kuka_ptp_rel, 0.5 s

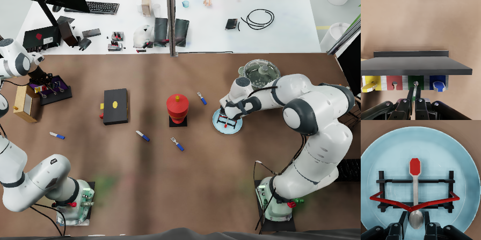R joints 20 19 2 -138 -4 156 -134, 455 -345 21, -1 -1 -100, 35 94 -1, 29. L joints 45 31 -28 -100 17 127 -8, 616 776 137, 0 0 -100, 33 -95 0, 6. Camera -150 -28 1208, 44 -1 -90, -1 -100 0

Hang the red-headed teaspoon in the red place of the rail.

R: PTP_REL {A1 -0.53, A2 -1.41, A3 0.40, A4 -0.46, A5 0.50, A6 -0.42, A7 -0.60}
R: GRIP(0.0)
L: PTP_REL {A1 -0.29, A2 1.77, A3 -0.31, A4 2.78, A5 1.19, A6 -1.58, A7 6.06}
L: GRIP(0.0)
